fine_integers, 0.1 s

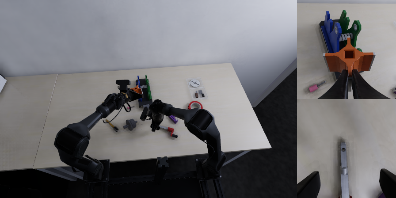R 263 -40 48, 5 -9 -99, 93 -36 8, 74. L 379 100 207, 66 -34 -67, -21 -94 26, 5. Camera -173 20 1005, 54 0 -84, -2 -100 -1
26305,-3990,4811,25112,17137,-59,7444,37897,9978,20709,25999,-1434,10641,481

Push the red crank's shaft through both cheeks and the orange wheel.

31036,-7719,7792,24617,15316,4230,7482,37891,9979,20699,26003,-1439,10626,0
